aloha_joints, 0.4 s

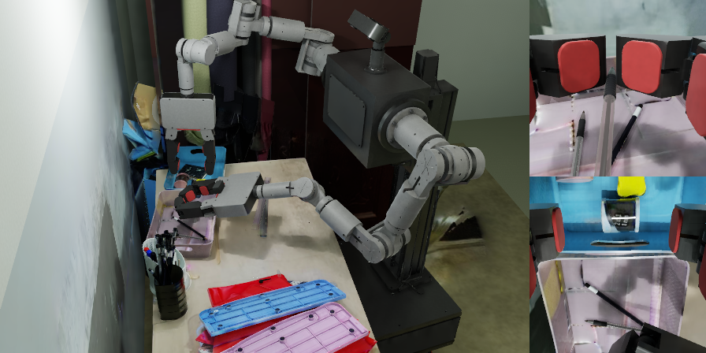R joints 14 85 0 -46 -81 -100 -26, 524 -284 126, 0 0 -100, -92 38 0, 106. L joints -100 -103 157 -89 41 45 -48, 617 -127 120, 76 -58 -31, -61 -79 -2, 1. Camera 874 1408 1261, -29 -77 -56, -94 35 0
[-1.740, -1.795, 2.737, -1.554, 0.710, 0.785, -0.831, 0.01, 0.247, 1.485, 0.000, -0.795, -1.415, -1.752, -0.460, 1.00]

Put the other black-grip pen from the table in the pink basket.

[-1.897, -1.836, 2.787, -1.453, 0.515, 0.797, -0.759, 0.00, 0.247, 1.485, 0.000, -0.795, -1.415, -1.752, -0.460, 1.00]
